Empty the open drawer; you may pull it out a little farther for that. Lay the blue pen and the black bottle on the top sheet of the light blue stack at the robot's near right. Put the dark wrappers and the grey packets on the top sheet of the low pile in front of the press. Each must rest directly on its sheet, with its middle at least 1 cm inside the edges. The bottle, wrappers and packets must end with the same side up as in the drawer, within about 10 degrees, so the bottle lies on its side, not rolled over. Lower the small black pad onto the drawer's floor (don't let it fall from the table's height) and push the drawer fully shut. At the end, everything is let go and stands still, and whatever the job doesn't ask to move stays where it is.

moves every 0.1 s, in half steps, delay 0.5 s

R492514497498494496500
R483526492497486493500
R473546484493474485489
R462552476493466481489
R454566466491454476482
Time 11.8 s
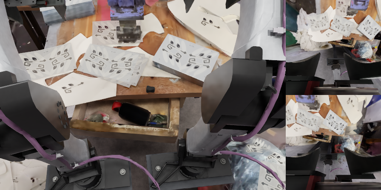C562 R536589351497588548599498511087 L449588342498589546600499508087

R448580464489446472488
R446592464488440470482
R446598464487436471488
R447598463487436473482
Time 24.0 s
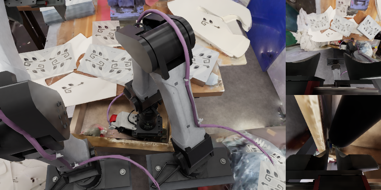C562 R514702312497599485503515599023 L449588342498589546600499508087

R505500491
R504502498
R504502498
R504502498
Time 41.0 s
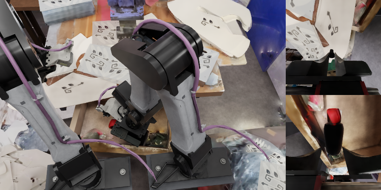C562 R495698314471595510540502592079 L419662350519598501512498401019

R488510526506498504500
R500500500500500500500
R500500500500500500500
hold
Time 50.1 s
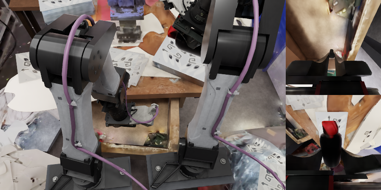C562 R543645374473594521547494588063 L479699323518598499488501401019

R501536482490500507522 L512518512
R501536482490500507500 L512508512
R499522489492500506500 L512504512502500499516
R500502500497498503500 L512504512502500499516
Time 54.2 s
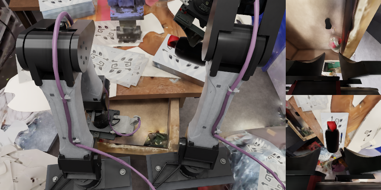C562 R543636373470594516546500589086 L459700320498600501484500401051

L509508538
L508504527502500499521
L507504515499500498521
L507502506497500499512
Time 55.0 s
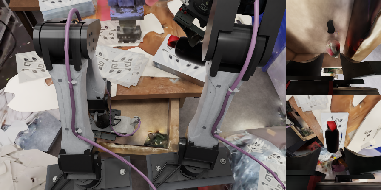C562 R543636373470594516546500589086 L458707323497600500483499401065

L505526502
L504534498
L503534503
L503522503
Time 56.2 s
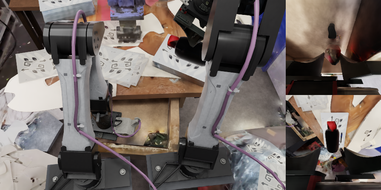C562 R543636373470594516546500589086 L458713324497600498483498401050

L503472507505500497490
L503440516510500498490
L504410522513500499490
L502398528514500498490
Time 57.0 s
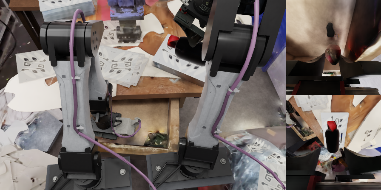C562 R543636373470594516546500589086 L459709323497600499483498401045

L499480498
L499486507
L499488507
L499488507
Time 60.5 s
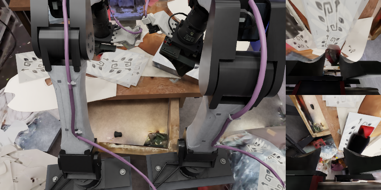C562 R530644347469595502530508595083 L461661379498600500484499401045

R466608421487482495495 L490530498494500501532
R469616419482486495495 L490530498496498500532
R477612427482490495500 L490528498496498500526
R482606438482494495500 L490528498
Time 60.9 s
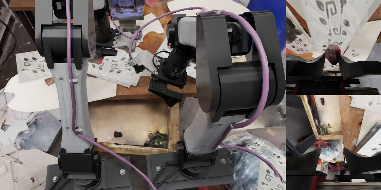C562 R522663332470595492516513598083 L461668380498600500484500401045

R491582456485498496500 L490524498
R497564464487500495500 L496514502
R498536477490500498500 L499504503
R498520481492500497500 L500498504
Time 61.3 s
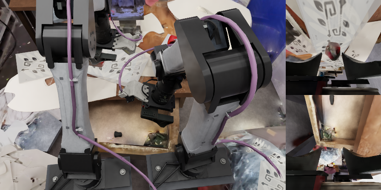C562 R516681322472595488504514599079 L461669380498600500483499401075

R498512486493500499500 L500498504
R498512486493500499500
R498512486495500498500
R499512487495500498500
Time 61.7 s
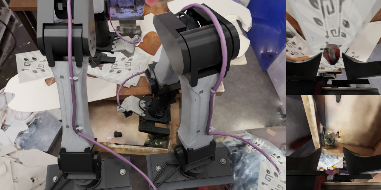C562 R514693317473595484502518598079 L459672379498600497484497401076

R499508487495500498500
R501504493
R499502498
hold
hold
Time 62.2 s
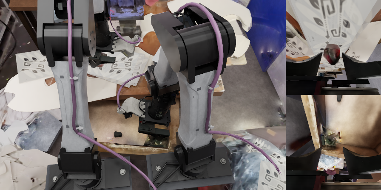C562 R514694316473595482502519598079 L459673380498600497484497401076

hold
hold
hold
R499508507497502499500 L502484504503500501500
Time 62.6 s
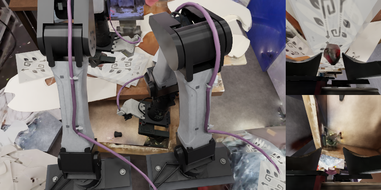C562 R514695315474594481502521598079 L459672380498600498484497401076

R500514513496506500500 L501468511
R499518518496508500500 L501440517507500501500
R497518521499506503500 L500420520509500500500
R498518519501506502500 L499418507506500499500
R500518515 L498416501504498500500
R501516511 L485408487509488500500
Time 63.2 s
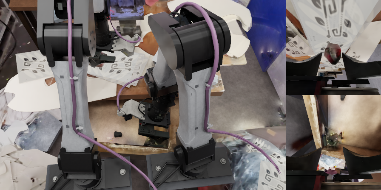C562 R514696314474594479502523597079 L459672381498600498484498401076

R501514506 L472400478512480501500
R501508502 L450384459516462501500
R501504493 L434380443518446501500
R501506488 L425384424518434501505
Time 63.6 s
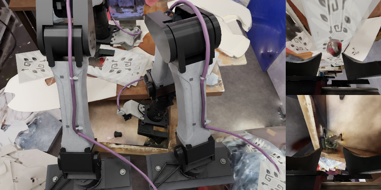C562 R514699314474594477504525597079 L459665381498600496484496401076

R503508483 L422392413515428500505
R504506485 L425400409514426496505
R503502488 L425404409515424493500
R502500490 L425408409516424492500
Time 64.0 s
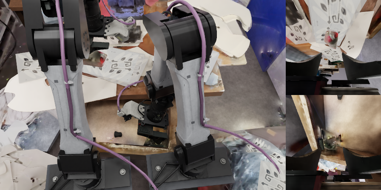C562 R513702315473594479504523597079 L454653378498600500495499400076

R501500493 L429412409515424491500
R502500495 L439422416515430491500
R502500495 L446428426515434491500
R502500495 L460442446516446492505
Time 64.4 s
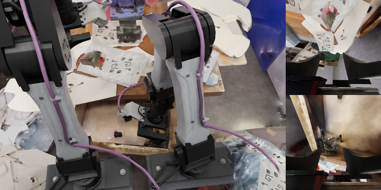C562 R513703314473594479506523597079 L439636367497600507530508405081

R502500495 L471454456515456493505
L489476472512472497500
L500490480510482498500
L508492485508490498500
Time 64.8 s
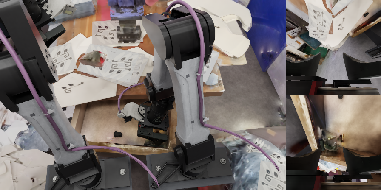C562 R513703314473594479506524597079 L424625353498599511564510424081

L511492486506492499500
L510490489504494500500
L510488489504496500500
L509488487
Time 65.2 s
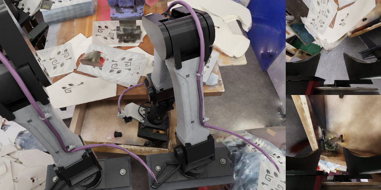C562 R514703313473594479506524597079 L418622347498599514579510440086

L509488487
L507488490
L504494494
L503502497
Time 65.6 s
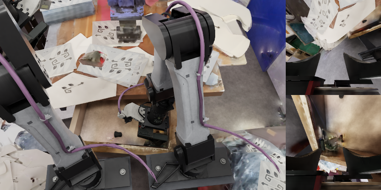C562 R514703313473594479506524597079 L417622347499599516580510442086

L501504497
hold
hold
hold
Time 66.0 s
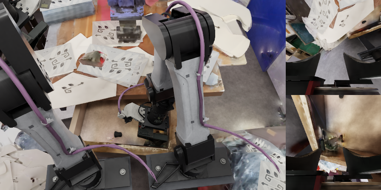C562 R514703313473594479506524597079 L418620346498598518581512443086

R500502500
R499506498
R500510496
R500512496
R500510496
R500510496
R501510497
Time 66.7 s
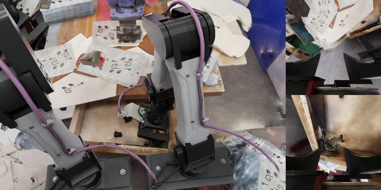C562 R514703313473594479506524597079 L419621345499598517581511443086

R501508497
R500506500
R500508504
R502510508
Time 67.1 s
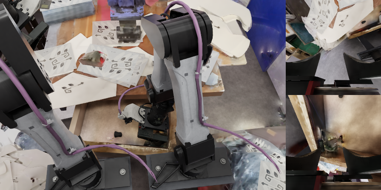C562 R514704313472594479506523597079 L419621345499598517581511443086

R501512511
R500512513500500500494
R500512515500498500494
R500512520503498501494
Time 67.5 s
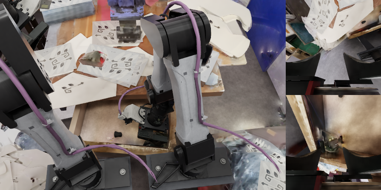C562 R514705313472594480506523597078 L419621345499598517581511443086

R499508527
R500504529
R500502533
R499502527
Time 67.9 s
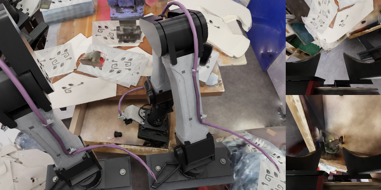C562 R514707313473594478506525597075 L419621345499598517581511443086

R499506522
R500506520
R500508520
R499510522
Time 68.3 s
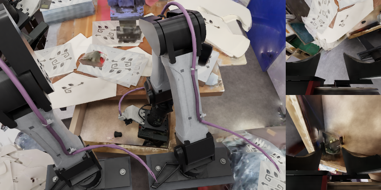C562 R514708314473594477506525597071 L419621345499598517581511443086

R499512522
R500500500500500500500
R500500500
hold
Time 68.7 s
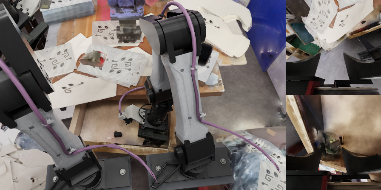C562 R514708314473594477506525597071 L419621345499598517581511443086

R499500507
R499500507
R499500507
R499500507
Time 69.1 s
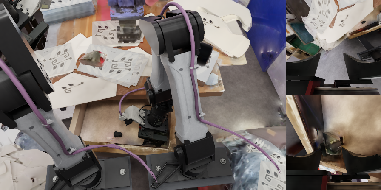C562 R514709313474593476506526596071 L419621345499598517581511443086

R498500505
R499500507
R498500505
R498500505
R500500504
R500500504
R500500504
R500500504
R500500504
R500500504
R500500504
R500500504
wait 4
R499502503506500499500
R499504503511500499500
R502506495517502499500
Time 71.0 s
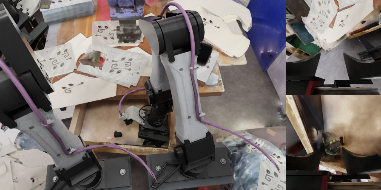C562 R514709313473593476506526596071 L419621345499598517581511443086

R509506482520502495500
R512508483519504493500
R513508485515504491500
R516510486512506488500
R519512478508506488500
R519510474499504489500
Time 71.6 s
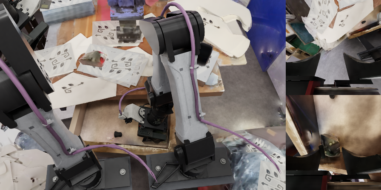C562 R513710317470595488506515599071 L419621345499598517581511443086

R519508469493504490500
R516506473493502490460
R514506474494502492460
R513506472494502492460
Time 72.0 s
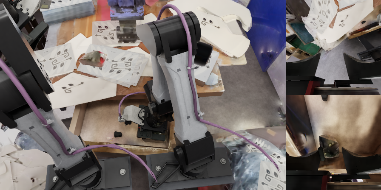C562 R512711321469595503507499600071 L419621345499598517581511443086

R513506472492502493460
R512506474492502493460
R512506474493502494460
R508490485497500495490
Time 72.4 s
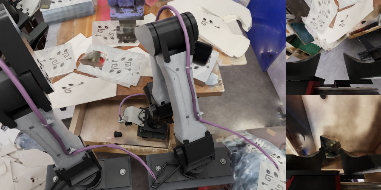C562 R513711321471596505508498600054 L419621345499598517581511443086

R505474491501500497490
R501442502504500500490
R489414529513500505490
R489402538518500505490
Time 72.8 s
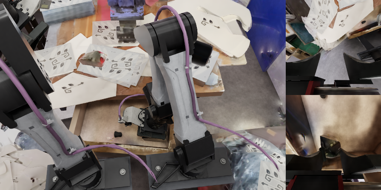C562 R513712321471596505508497600052 L419621345499598517581511443086

R490402536515500504490
R497424512505500502490
R504442494497500499490
R504468498
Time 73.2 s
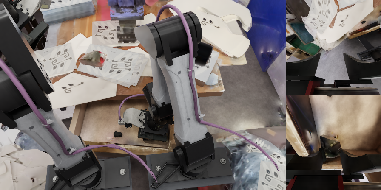C562 R514707317473596502508501600052 L419621345499598517581511443086

R496480515
R490486527511500504490
R489488525511500504490
R491488524509500505490
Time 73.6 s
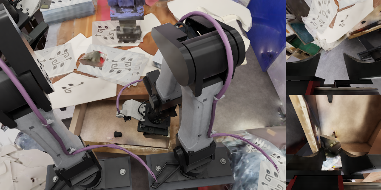C562 R514693316474597501508501600052 L419621345499598517581511443086

R490488522508500503490
R491490519508500503490
R492494517505500502490
R496496511
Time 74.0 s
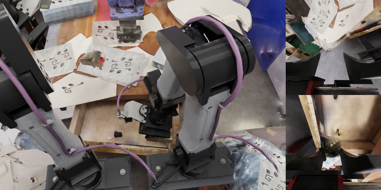C562 R516691314476597498509504600052 L419621345499598517581511443086

R497498508
R498498505
hold
hold
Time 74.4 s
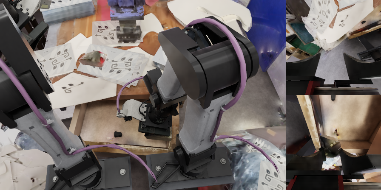C562 R515690316475597500509502600052 L419621345499598517581511443086

hold
hold
hold
R496484511505500502490
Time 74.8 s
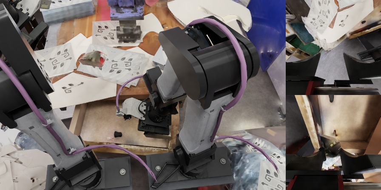C562 R514690317474597502509501600052 L419621345499598517581511443086

R491466519509500505490
R483438539511500506490
R474420549511500506490
R467410562506500504490
R462410566501502502490
R452420582497502499490
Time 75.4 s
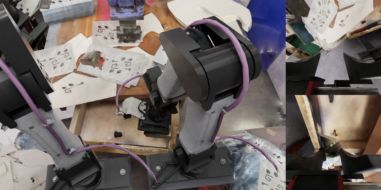C562 R514688317474597502509500600052 L419621345499598517581511443086

R444430594497502499490
R439448606497504499490
R437462611495506498490
R434472614495506498490
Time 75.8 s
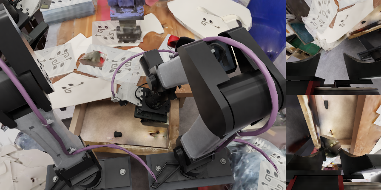C562 R511675324473596504509498600052 L419621345499598517581511443086

R434480619497506497490
R435490612
R439498606
R450516583495502498490
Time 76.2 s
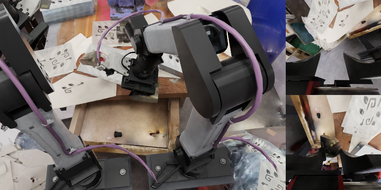C562 R502661341473596504510499599052 L419621345499598517581511443086

R462530566496502500490
R477552535
R487566515
R495578503495500498490
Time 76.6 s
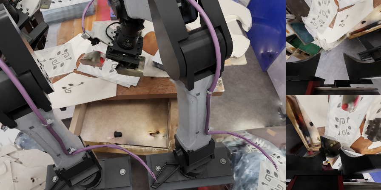C562 R491655362474596505513499599052 L419621345499598517581511443086

R496584495494500496490
R503582483489500496490
R508582474486500493490
R508564474489500494490
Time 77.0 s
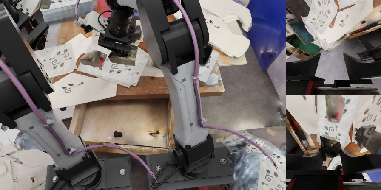C562 R485657373474596505514499599052 L419621345499598517581511443086

R507550477489500496490
R505542478491498495536
R504538480491498495536
R506538480491498495530
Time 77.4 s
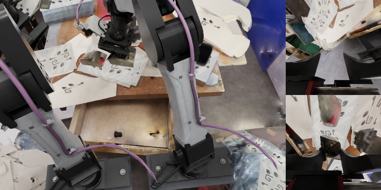C562 R484664376473596507515497599052 L419621345499598517581511443086

R506538480491498495500
R505534482491498495500
R503524488494500496500
R500510496
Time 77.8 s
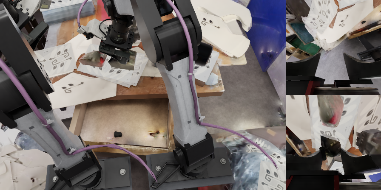C562 R484666375473596507515497599071 L419621345499598517581511443086

hold
hold
hold
hold
